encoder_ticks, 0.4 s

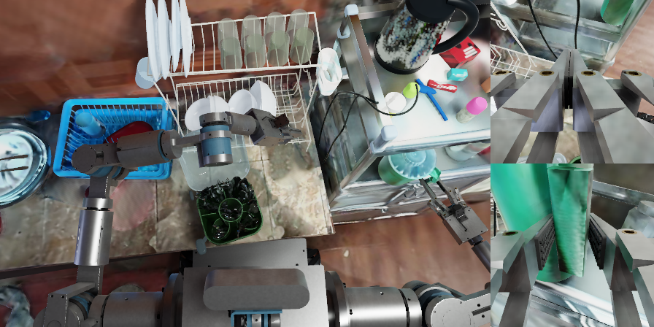R joints 15 18 -99 -89 84 -75 -5, 376 -569 204, 91 36 -18, 40 -90 20, 31. L joints -11 94 -14 -81 -85 67 -21, 464 -135 373, 25 -59 -76, -92 -39 0, 0. Camera 32 12 1321, 34 0 -94, -2 -100 -1
2220,2252,922,1036,3006,1197,1990,31,1921,3114,1883,1124,1082,2816,1804,0

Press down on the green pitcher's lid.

2073,2384,1109,1058,3192,1243,1992,0,1921,3114,1883,1124,1082,2816,1804,0
